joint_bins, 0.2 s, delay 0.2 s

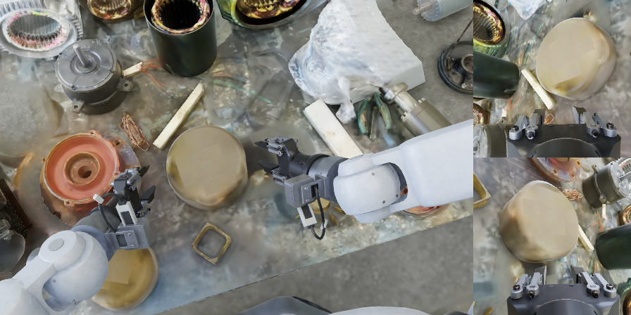R joints -145 -31 77 130 41 -39 17, 433 -125 110, 64 29 -71, 76 -11 64, 40. L joints -5 -24 65 -121 -6 28 15, 467 99 113, 54 -45 -71, -76 11 -65, 44. Camera 132 51 1000, 33 -14 -94, -38 -92 0

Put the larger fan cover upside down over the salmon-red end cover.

123 124 128 123 127 131 131 117 130 123 129 132 129 128 125 125
